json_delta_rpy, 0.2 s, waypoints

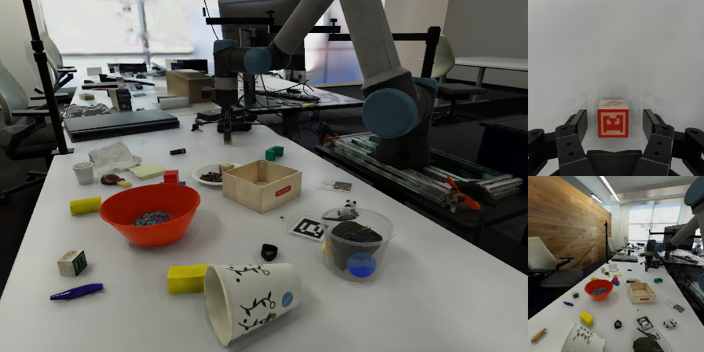R 388 -410 33, 1 -1 -100, -34 -94 0, 55. Camera 731 689 358, -37 -84 -39, -92 40 0

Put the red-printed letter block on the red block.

{"arm": {"position": {"x": -0.2, "y": 2.3, "z": -5.9}, "rotation": {"roll": 0.4, "pitch": 0.4, "yaw": 0.4}, "grip": 0.18}}
